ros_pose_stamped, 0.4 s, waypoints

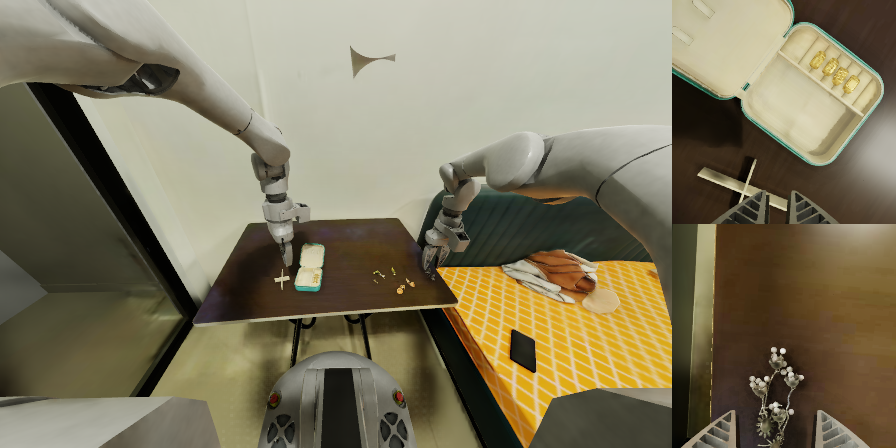R 437 -380 43, 1 1 -100, -10 99 0, 42. L 381 179 117, 0 0 -100, -85 -53 0, 10. Base. Camera -120 22 580, 85 -2 -52, -2 -100 1
right_pose: {position: {x: 0.4367, y: -0.3800, z: 0.0430}, orientation: {x: -0.051, y: 0.999, z: 0.003, w: 0.005}}
right_gripper: {position: 0.0416}
left_pose: {position: {x: 0.3807, y: 0.1790, z: 0.1172}, orientation: {x: 0.875, y: -0.485, z: -0.001, w: 0.002}}
left_gripper: {position: 0.0102}
base: {forward: 0.0000, left: 0.0000, turn_left: 0.000}

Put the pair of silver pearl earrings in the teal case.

right_pose: {position: {x: 0.4278, y: -0.3789, z: 0.0242}, orientation: {x: -0.008, y: 1.000, z: 0.002, w: 0.005}}
right_gripper: {position: 0.0468}
left_pose: {position: {x: 0.3807, y: 0.1790, z: 0.1172}, orientation: {x: 0.875, y: -0.484, z: -0.001, w: 0.002}}
left_gripper: {position: 0.0106}
base: {forward: -0.0001, left: -0.0002, turn_left: 0.000}
